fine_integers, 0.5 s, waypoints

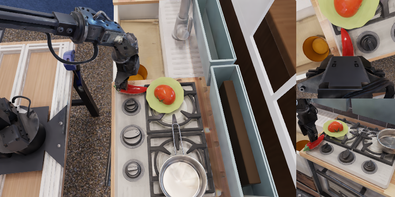R 235 120 54, 1 1 -100, -32 -95 -1, 39. Camera 272 -171 515, 3 45 -89, 100 -7 0
23525,12048,5356,-30905,5152,-171,3932

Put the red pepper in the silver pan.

23223,11856,1735,-30983,5159,22,3812
